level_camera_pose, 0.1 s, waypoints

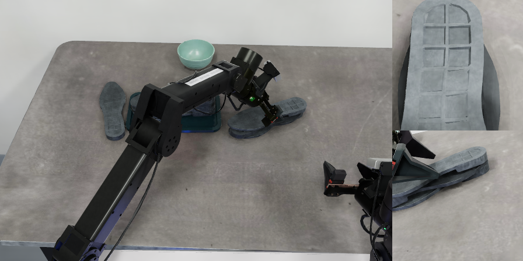R 328 705 547, -25 26 93, 94 29 17, 88. L 213 768 801, 66 71 23, 35 -1 -94, 86. Camera 822, 0 73 68, 100 0 0
R582676387475526593594529517088 L553692450566571523535499406086

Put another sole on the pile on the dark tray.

L555695452565571525536501407087
